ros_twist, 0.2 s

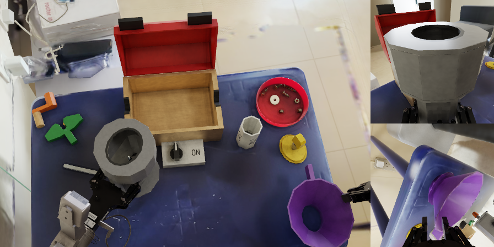R 289 -364 87, 1 63 -78, -38 72 58, 25. L 394 103 129, 76 -63 -18, -64 -77 1, 54. Camera 153 12 988, 36 -5 -93, -14 -99 0

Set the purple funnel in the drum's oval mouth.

right_twist: {linear: {x: -0.002, y: 0.019, z: -0.020}, angular: {x: 0.00, y: 0.00, z: 0.00}}
right_gripper: {position: 0.024}
left_twist: {linear: {x: 0.000, y: 0.000, z: 0.000}, angular: {x: 0.00, y: 0.00, z: 0.00}}
left_gripper: {position: 0.038}
